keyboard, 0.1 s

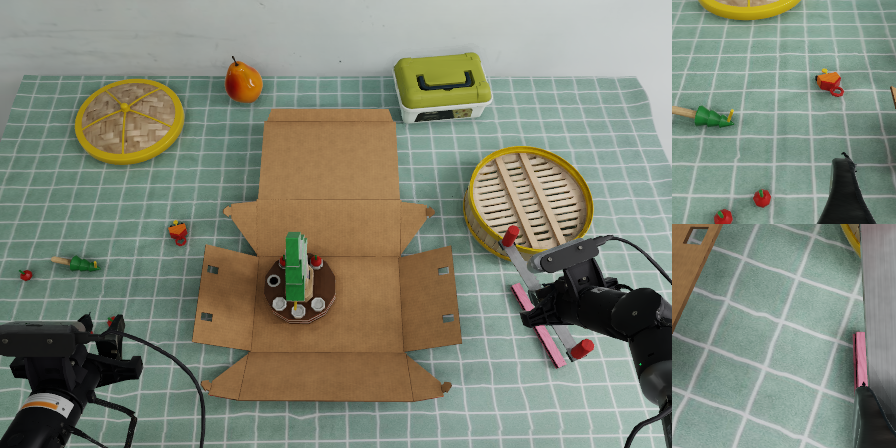R 317 744 279, -16 86 48, 93 -3 36, 22. L -301 647 199, 0 52 86, 100 1 -1, 35. Camera 851, 0 88 47, 100 0 0

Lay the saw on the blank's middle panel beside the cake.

R> a12 s4 q3 x22
